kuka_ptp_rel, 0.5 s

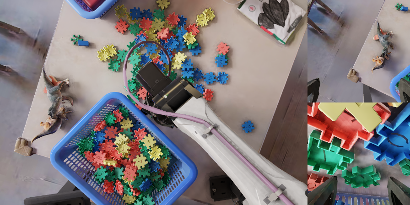R joints 34 125 85 -59 -18 67, 273 -61 17, -29 17 -94, -57 -82 2, 55. L joints 12 73 91 -80 6 12, 271 352 314, 48 1 -88, -1 -100 -1, 90. Camera 350 -29 550, -7 -5 -100, -12 -99 6

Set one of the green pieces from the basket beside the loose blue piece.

R: PTP_REL {A1 -0.09, A2 -0.13, A3 -0.27, A4 0.24, A5 0.06, A6 -0.07}
R: GRIP(30.1)
